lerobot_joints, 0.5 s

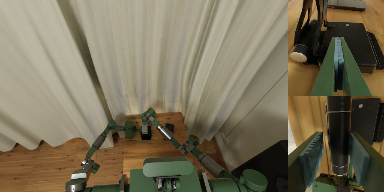R joints 151 -114 -125 -48 7 96 136, 547 59 122, 31 -3 -95, -95 7 -31, 30. L joints -117 -79 126 -63 -92 62 88, 546 99 37, 3 -91 -40, -100 -2 -1, 0. Camera -87 66 1293, 64 -1 -77, -4 -100 -3
{"right_j1.pos": 150.7, "right_j2.pos": -114.3, "right_j3.pos": -124.9, "right_j4.pos": -47.9, "right_j5.pos": 6.8, "right_j6.pos": 96.1, "right_j7.pos": 135.6, "right_grip.pos": 34, "left_j1.pos": -117.3, "left_j2.pos": -79.0, "left_j3.pos": 125.7, "left_j4.pos": -63.2, "left_j5.pos": -91.5, "left_j6.pos": 61.9, "left_j7.pos": 87.7, "left_grip.pos": 0}

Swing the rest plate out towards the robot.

{"right_j1.pos": 153.7, "right_j2.pos": -114.8, "right_j3.pos": -123.0, "right_j4.pos": -43.3, "right_j5.pos": 7.9, "right_j6.pos": 95.1, "right_j7.pos": 134.1, "right_grip.pos": 0, "left_j1.pos": -118.1, "left_j2.pos": -78.8, "left_j3.pos": 126.2, "left_j4.pos": -63.0, "left_j5.pos": -91.2, "left_j6.pos": 63.3, "left_j7.pos": 86.5, "left_grip.pos": 0}
